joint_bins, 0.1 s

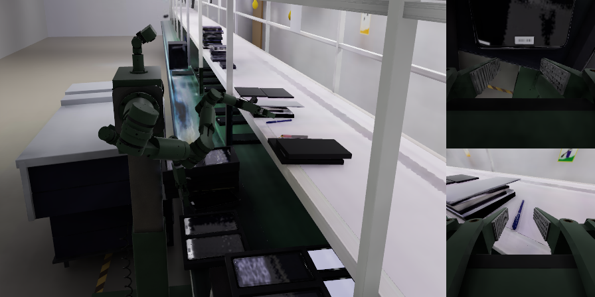R joints 156 -128 25 54 -3 -66 -124, 575 186 527, 80 45 -41, 48 -87 -1, 48. L joints -47 -98 134 -123 39 87 -45, 174 296 43, 14 3 -99, 24 -97 1, 72. Camera 78 -1768 1087, 13 93 -34, 99 -14 0

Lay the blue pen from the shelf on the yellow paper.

132 124 128 118 130 134 129 148 128 128 128 128 128 128 128 222
